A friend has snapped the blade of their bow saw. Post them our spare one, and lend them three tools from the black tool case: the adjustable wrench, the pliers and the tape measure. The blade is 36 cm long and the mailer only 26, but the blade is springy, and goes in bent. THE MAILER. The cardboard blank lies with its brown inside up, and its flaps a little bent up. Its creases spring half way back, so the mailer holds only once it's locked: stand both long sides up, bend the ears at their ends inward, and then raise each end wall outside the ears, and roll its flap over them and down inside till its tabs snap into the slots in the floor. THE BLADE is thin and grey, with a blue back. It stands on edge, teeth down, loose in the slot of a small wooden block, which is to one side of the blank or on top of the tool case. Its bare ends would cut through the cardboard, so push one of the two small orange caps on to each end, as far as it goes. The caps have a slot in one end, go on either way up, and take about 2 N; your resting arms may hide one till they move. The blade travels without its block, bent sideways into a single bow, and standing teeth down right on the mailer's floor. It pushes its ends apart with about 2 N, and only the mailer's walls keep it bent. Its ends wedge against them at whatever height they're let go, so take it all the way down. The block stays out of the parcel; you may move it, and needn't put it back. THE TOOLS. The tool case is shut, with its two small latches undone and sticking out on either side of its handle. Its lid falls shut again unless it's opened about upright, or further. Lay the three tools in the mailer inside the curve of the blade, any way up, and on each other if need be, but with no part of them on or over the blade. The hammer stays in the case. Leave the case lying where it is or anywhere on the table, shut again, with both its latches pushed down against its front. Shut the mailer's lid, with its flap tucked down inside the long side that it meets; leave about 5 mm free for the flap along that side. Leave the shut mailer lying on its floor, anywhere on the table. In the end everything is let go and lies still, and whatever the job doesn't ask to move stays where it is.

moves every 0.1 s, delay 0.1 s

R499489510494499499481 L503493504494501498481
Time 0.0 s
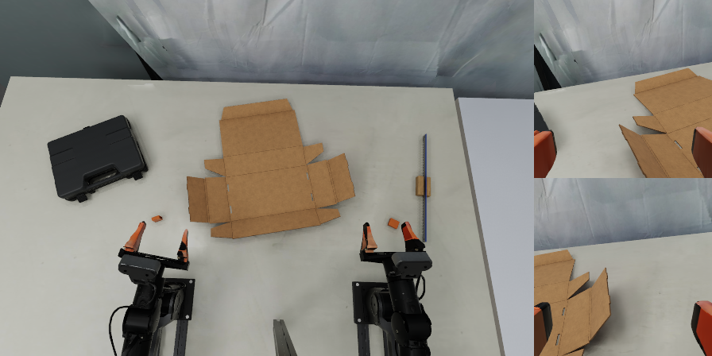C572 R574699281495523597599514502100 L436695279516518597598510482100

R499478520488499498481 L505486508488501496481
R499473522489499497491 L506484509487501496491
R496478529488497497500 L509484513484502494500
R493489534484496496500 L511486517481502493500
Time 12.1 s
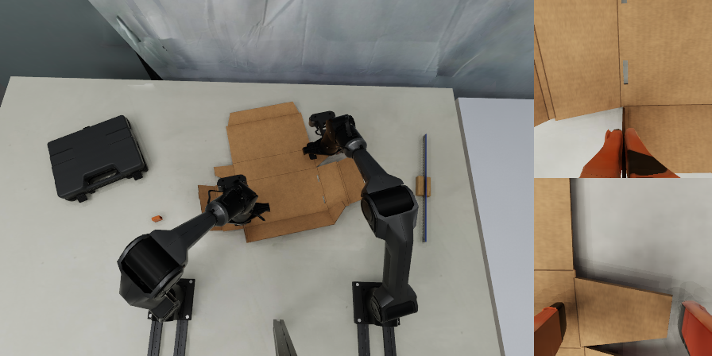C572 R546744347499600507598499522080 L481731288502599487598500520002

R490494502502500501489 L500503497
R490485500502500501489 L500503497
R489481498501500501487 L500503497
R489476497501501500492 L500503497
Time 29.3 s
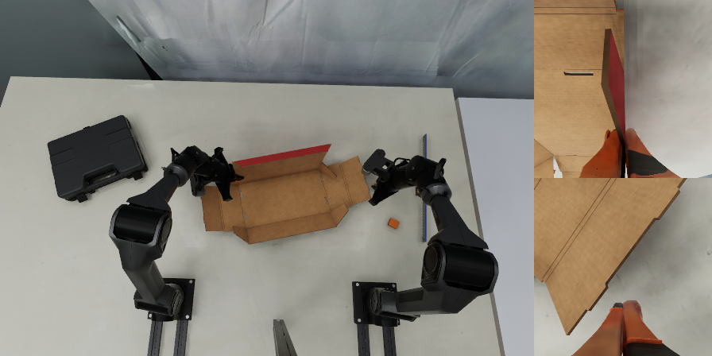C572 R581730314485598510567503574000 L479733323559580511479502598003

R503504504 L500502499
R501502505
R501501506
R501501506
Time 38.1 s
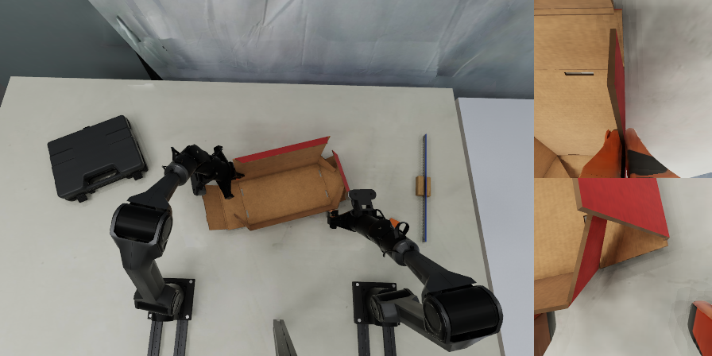C572 R558740297481589541598519504095 L479733325559580513475502597003

R500492513504507503500 L503501494500507501498
R499492513503506502505 L503501494500508500498
R499492513503505502505 L503501494500508500498
R499492512503504501500 L503501494501508501498
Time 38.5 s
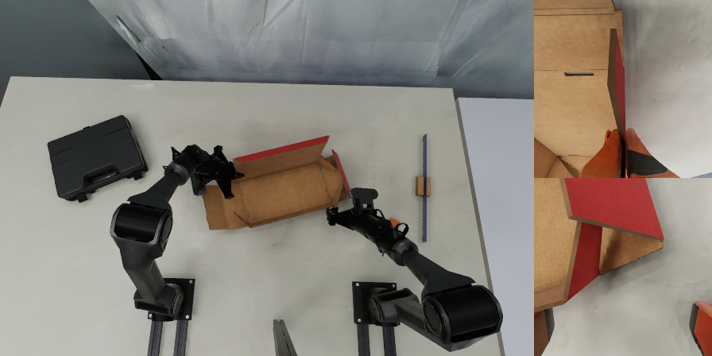C572 R558739298482588543598521498099 L479733325559580513475502597003

R499493511502503501500 L503501494500508501498
R499493511503502501500 L503501494500508501498
R499493510503502501500 L503501494500508500498
R499494510503502501500 L503501493500508500498
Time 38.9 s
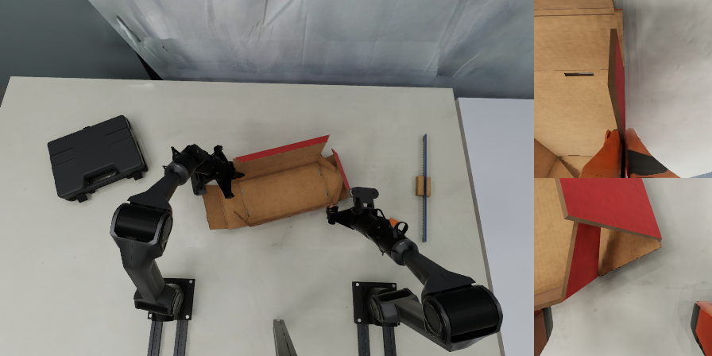C572 R558739298482588543598521498099 L479733325559580514475502597003

R499494510503502501500 L503501493500508501498
R499494510 L503501493500508501498
R499494509 L503501493500508500498
R499494509 L503501493500508500498
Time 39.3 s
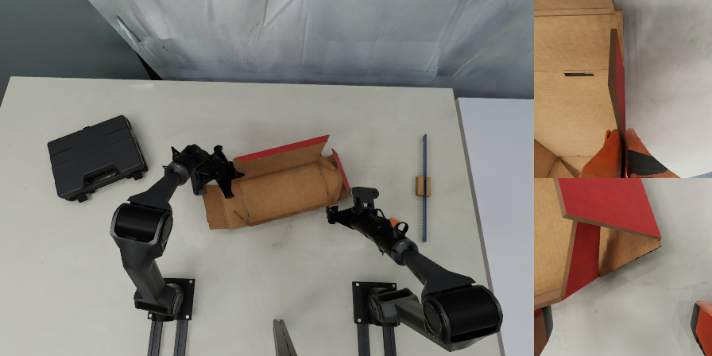C572 R558739298482588544598522497099 L479733325559580514474502597003

R499494509 L503501493501508501498
R499494509 L503501493500508501498
R499494509 L503501493500508501498
R499495508 L503501493500508500498
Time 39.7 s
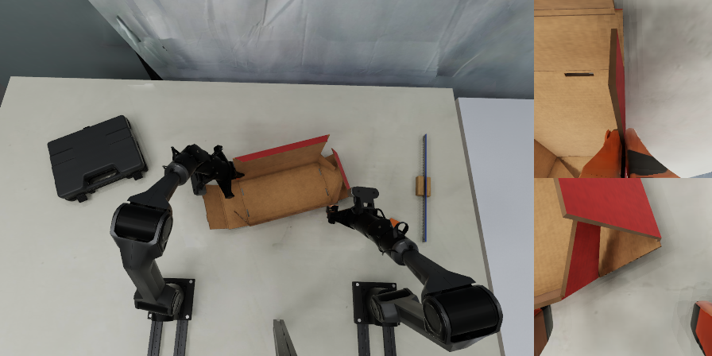C572 R558739299482588544598522497099 L479733325559580514474502597003

R499496506 L503501493501509500498
R499497504 L503501493501509501498
R499497504 L503501493501509501498
R499497504 L503501493500509501498
R500497504 L503501493500509501498
R500497504 L503501493500509500498
R500498504 L503501493500509501498
R499498504 L503501492500509501498
R499498504 L503501492500508501498
R499498503 L503501492500509501498
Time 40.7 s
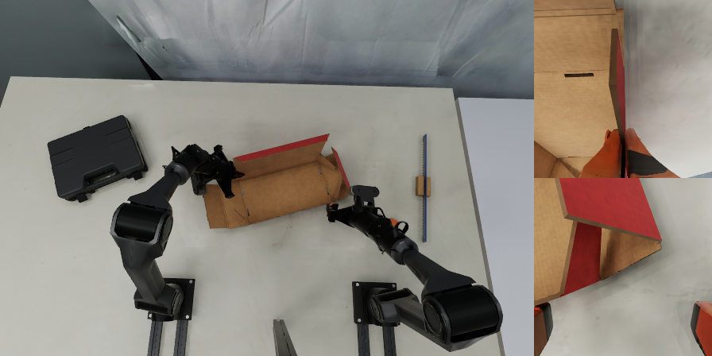C572 R558738300482587545597522496099 L479733325559580514474502597003

R500498503 L503501492500509501498
R500498503 L503501492500509501498
R499498503 L503501492500509501498
R499498503 L503501492500509501498
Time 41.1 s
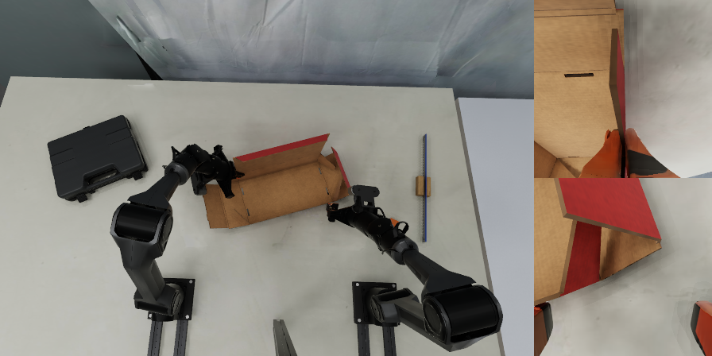C572 R558738300482587545597522496099 L479733326559580514474502597003

R499498503 L502501492500508500498
R500498503 L502501492500507500498
R500498503 L502501491499507500498
R500498503 L502501491499506500498
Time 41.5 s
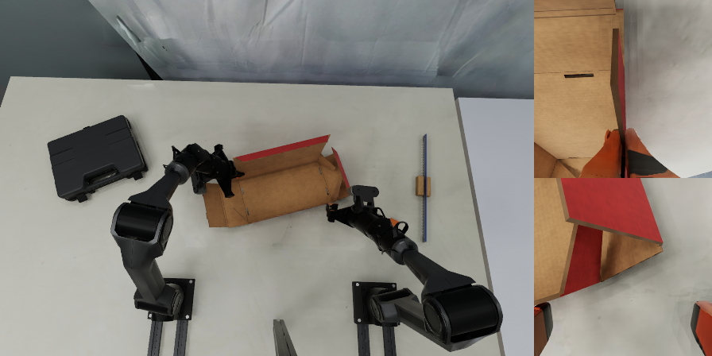C572 R558738300482587545597522497099 L479733326559580514475501597003

R500498503 L502501491499506500498
R500498508501492500500 L502501493497506499498
R500498512502484501500 L502501494496506499498
R500499516502478501500 L501500494494506498498
R499500515502478502500 L500500493493506498498
R499500510501485502500 L500501492494506498498
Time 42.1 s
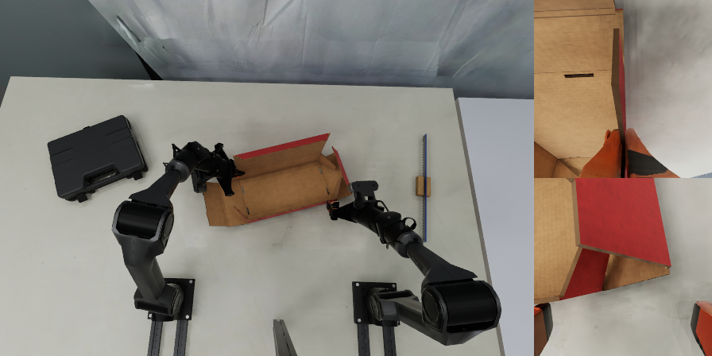C572 R558737304472586543596522517099 L479733327560580511476505597003

R498501507500486502500 L501500492494506499498
R497501507500485502500 L501500493494506499498
R497501507500486502500 L500500493494506498498
R497501507500485502500 L500500492495506498498
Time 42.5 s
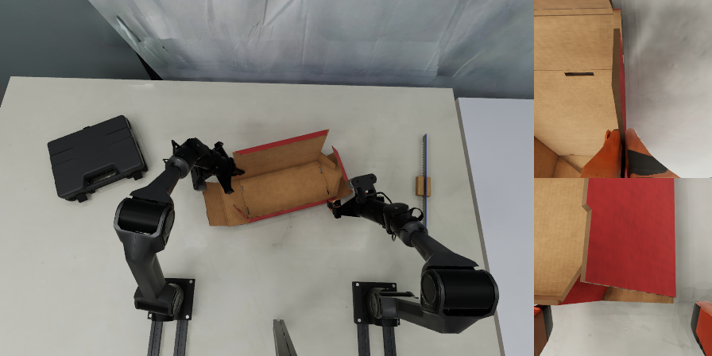C572 R558737307465585539592523532099 L479733328560579508476509597003

R497501506499485502500 L501500491497506499498
R497501506499486502500 L501500490497506499498
R497501503499491501500 L501500490498506499498
R498501501499496501500 L501500490498506499498
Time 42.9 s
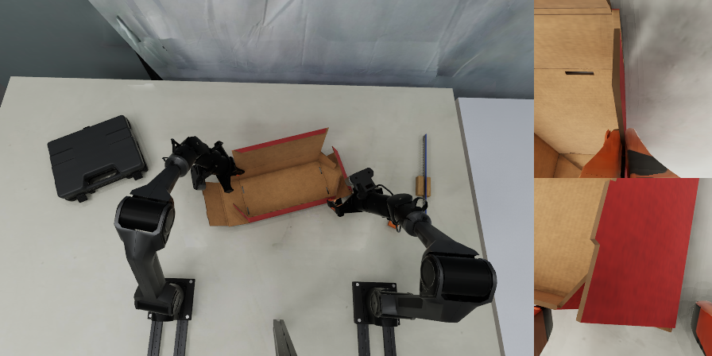C572 R557738309459585533586523546099 L479733328561579507476510597003

L501500490498506499498
R499501499 L501500490498506499498
L501500490498506499498
L501500491498505499498
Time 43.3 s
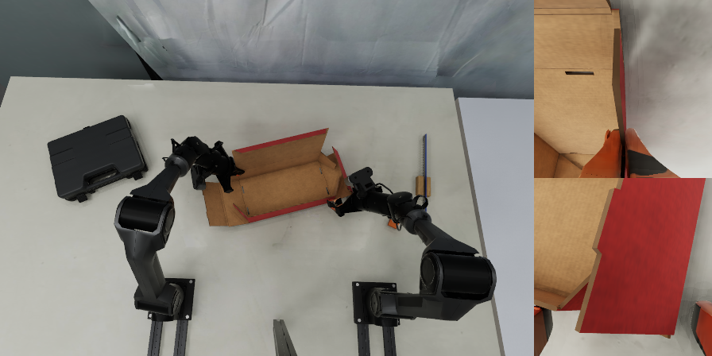C572 R557738309459585532585523547099 L479733328561579507477510597003

L501500491497504500498
L501500492497503500498
L501500492497503500498
L501500492497503500498
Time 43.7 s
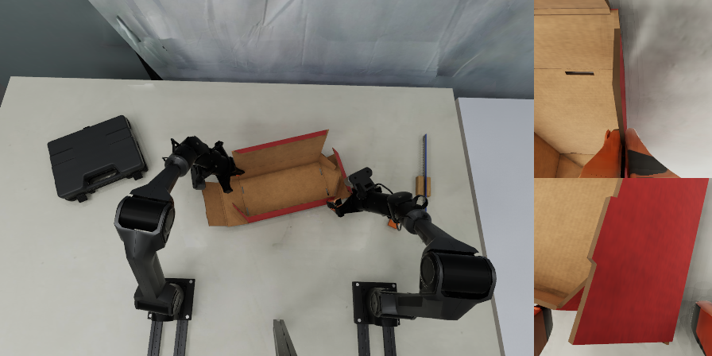C572 R557738309458585532585525547099 L479733327561579506478509597003

L501500493497503500498
L501500493497503500498
L501500492497503500498
L501500492498502499498
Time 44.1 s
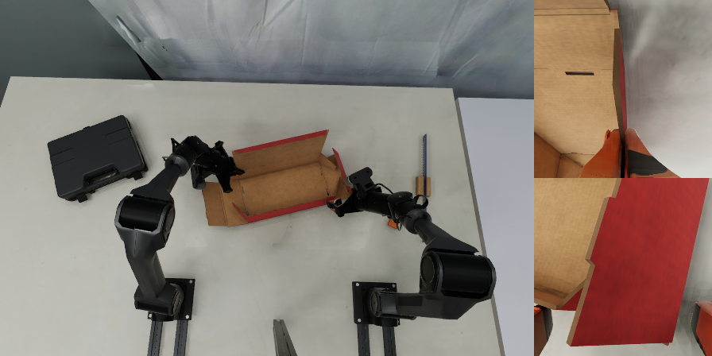C572 R557738309458585531585525547100 L479733327561579506479510597003

L501500492498502499498
L501501492498502500498
R495499499499497500489 L501500492498502500498
R491499497499494499489 L501500492498502500498
R486497495500492494487 L501501492497502500498
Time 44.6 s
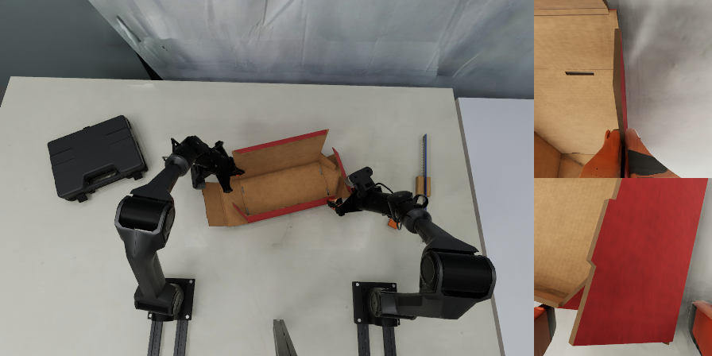C572 R557738309458585531585525547092 L479733327561579506479510597003

R483496493501491490492 L501501492497502500498
R481494492503490487491 L501500493497502500498
R480492493504489486494 L501500493497500500498
R479492494505489486489 L502500493497500499498
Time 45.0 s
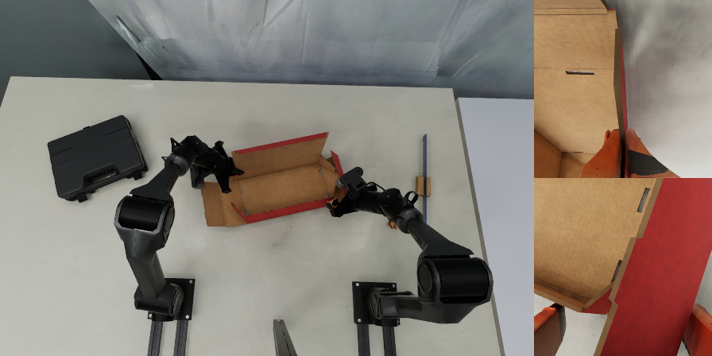C572 R553737307467590529582513555078 L478733327561579505481509598003

R479492495505490488492 L503501493496500499498
R481494495504491492500 L505500493496500499498
R483495495502491494494 L506501492498499499498
R483497494501490495494 L507501492
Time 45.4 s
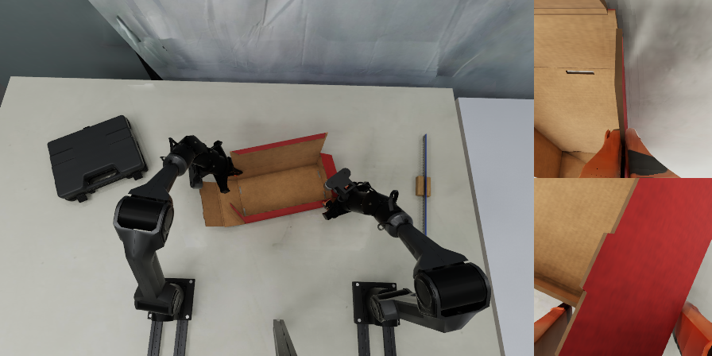C572 R549735307475592530579502561068 L478733327561579505482508598003

R484497494501491495500 L507501491500499500498
R487497495501492497500 L507500493
R487498496500492497500 L507500493500498500498
R486498496500490497500 L507501492501498500498
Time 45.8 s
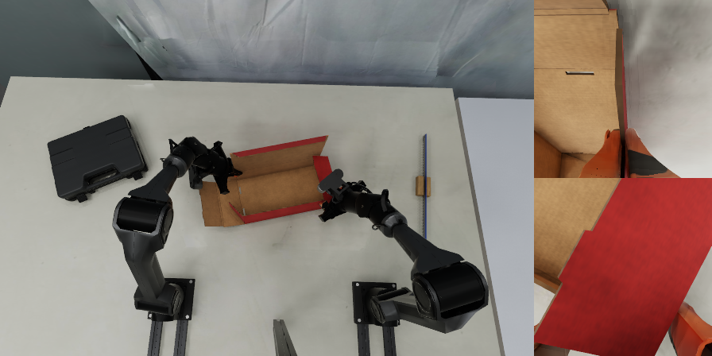C572 R547735306477593528576499565065 L478733327560580506483506598003

R488498496500491498500 L507501492
R491499497500493498500 L507500494
R493500498501495499500 L507501494497498500498
R493500499501495499500 L507501494497498500498
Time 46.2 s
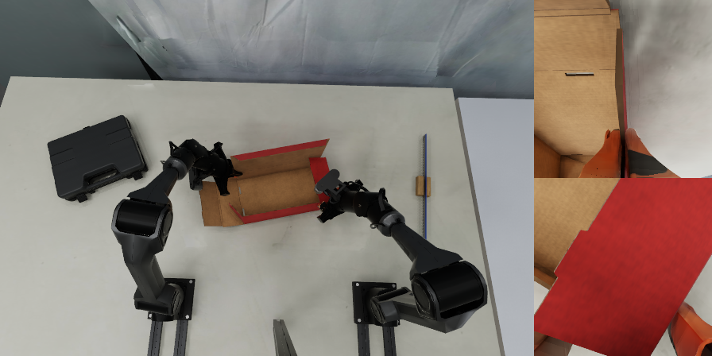C572 R546734306477594526573499568065 L478733326560580508483502599003

R493500499501495499500 L507501493496497500498
R494500499502496499500 L507501493496497499498
R494500499502496499500 L507501493496497499498
R494500499502496499500 L507501494496497499498
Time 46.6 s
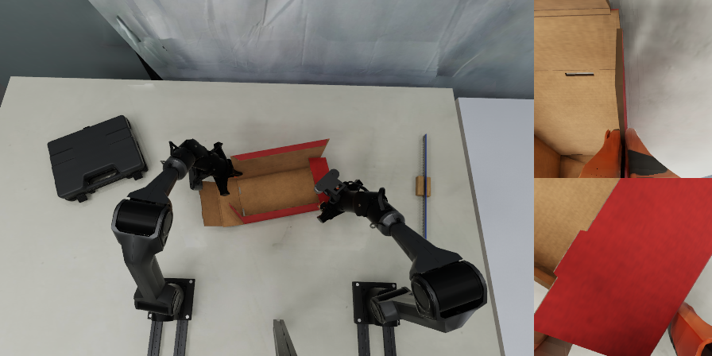C572 R546734306477594526573499568065 L478733326560580508483503599003

R494500499502496499500 L507501493496497500498
R494500499502496499500 L507501493496497500498
R494500499502496499500 L507501493496497499498
R495500499501497499500 L507501493496497499498
R497500499 L507501494496497499498
L507501493496497500498
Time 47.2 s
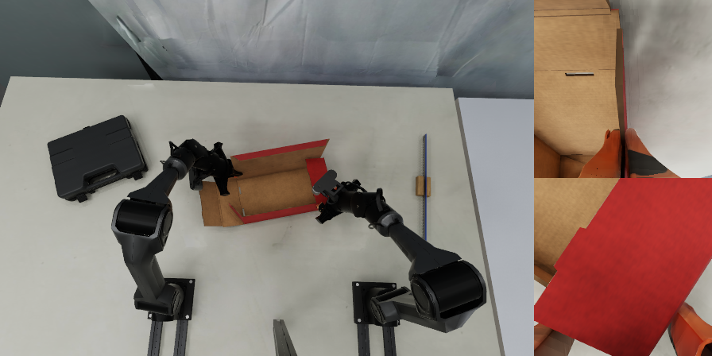C572 R544734305477594526571498570065 L478733326560580508483502599003

L507501493496497500498
L507501493496497500498
R497500499498495499500 L507501494496497499498
R494500497495491497500 L507501495496496499498
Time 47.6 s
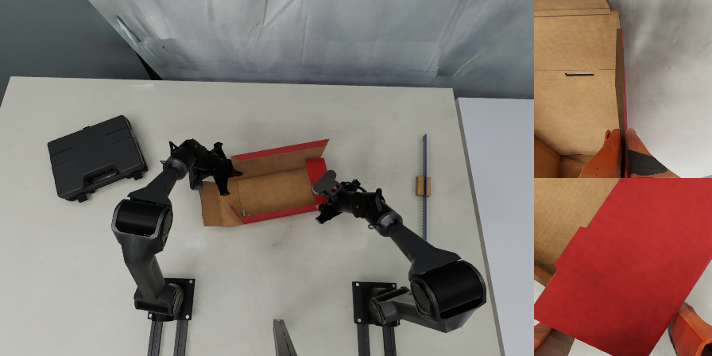C572 R544734305477594526571498570065 L478733326560580508483503599003

R493500495494488497500 L507501495496496499498
R493500493495488498500 L507501496496496499498
R495500493496490499500 L507501496496496500498
R493500490495490501515 L507501496496495500498
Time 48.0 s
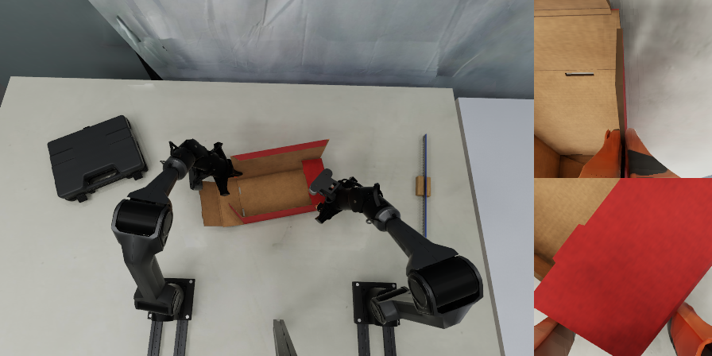C572 R543734305477595520565500576065 L478733326560580508483502599003

R491500488494491503515 L507501497496495499498
R491499488493492504507 L507501497496494499498
R493500491495494503500 L507501497497495499498
R494501491496494502500 L507501497497495500498
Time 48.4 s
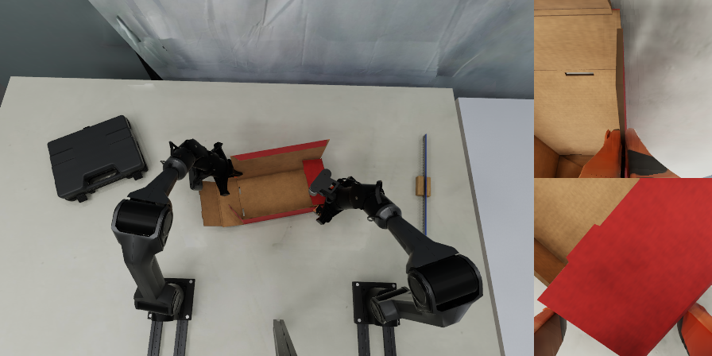C572 R542734304474595515562505578080 L478733326560580508483503599003

R494501492497495501500 L507501497496495500498
R494501492497495501500 L507501497496495499498
R494501492497495501500 L507501497497495499498
R494501492497495501500 L507501497497495499498
R494501492497495501500 L507501497497495500498
R494501492497495501500 L507501497497495500498
R494501492497495501500 L507501497496495499498
R494501492497495501500 L507501497496495499498
R494501492497495501500 L507501497497495500498
R494501492498495501500 L507501497497495500498
R494501492498495501500 L507501497496495499498
R493498492492496507505 L507501497496495499498
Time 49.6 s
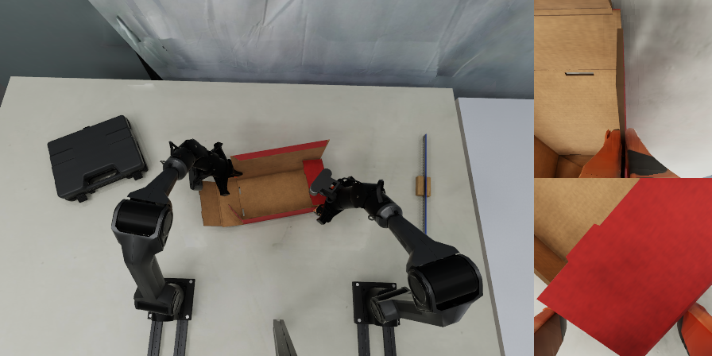C572 R542734304474595514562505579080 L478733326560580508483503599003

R493495492488498512505 L507501497497495500498
R494493493484500516507 L507501497497495500498
R494492493483501518505 L507501497496495499498
R495492494485504517500 L507501497496495499498
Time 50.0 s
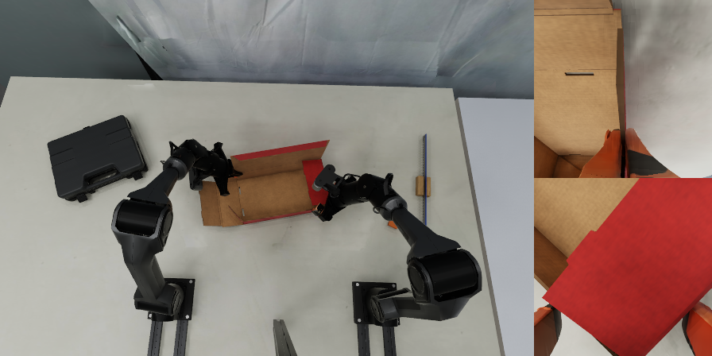C572 R541732304461592504562523575088 L478733326560580508483503599002

R495492494487505515500 L506501497497495500498
R496493493489506513500 L506501497497495500498
R496493494489508513500 L506501498496495499498
R496495497489513513500 L506501498497495499498
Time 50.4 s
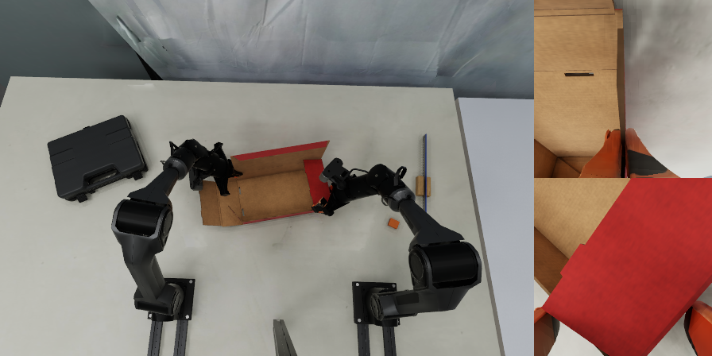C572 R540730305451587500563535569090 L478733326560580508483503599002

R496496500489518513500 L506501498497495499498
R496496503489522513493 L506501497497495500498
R496496506490525513493 L506501497497496500498
R496497508489527513488 L506501497497496500498
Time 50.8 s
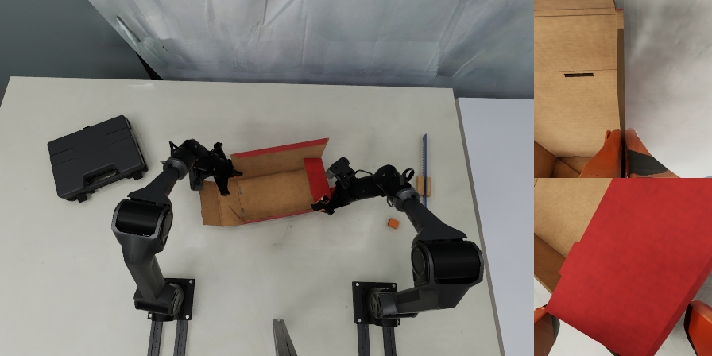C572 R540729304442581501567547558088 L478733326560580508481504598002

R497498510489529513489 L507501497498497499498
R499499512488531513484 L507501497498497499498
R499500513487533513486 L508501496
R500503513486531506477 L509501495
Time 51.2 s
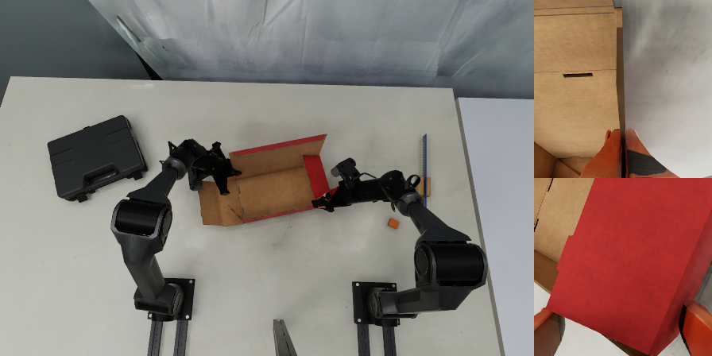C572 R540729306437577507570553548080 L477733327559580510479504598002

R501506512486528499481 L510501494
R500506510487524497488 L512500492
R500500500500500500500 L513500491497501499498
R500500500500500500500 L513500491497501499498
